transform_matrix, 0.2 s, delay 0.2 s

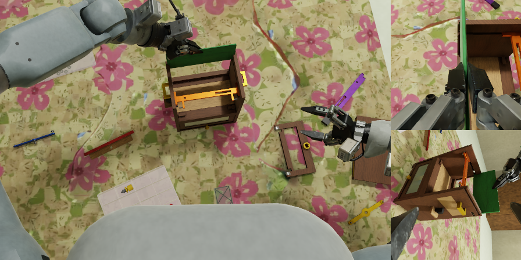R 354 -268 301, 32 89 -31, 33 20 92, 101. L 551 -15 309, 9 -70 -71, -99 -14 1, 5. Camera 97 6 1200, 26 0 -97, -2 -100 0
right matrix: -0.889 0.329 0.320 0.354 0.398 0.205 0.894 -0.268 0.229 0.922 -0.313 0.301; gripper: 0.101
left matrix: 0.107 -0.990 0.094 0.551 -0.703 -0.142 -0.697 -0.015 0.704 0.009 -0.711 0.309; gripper: 0.005

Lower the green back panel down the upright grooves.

right matrix: -0.889 0.329 0.319 0.354 0.397 0.205 0.894 -0.268 0.229 0.922 -0.313 0.301
left matrix: 0.107 -0.990 0.094 0.551 -0.704 -0.142 -0.695 -0.014 0.702 0.009 -0.713 0.275; gripper: 0.000
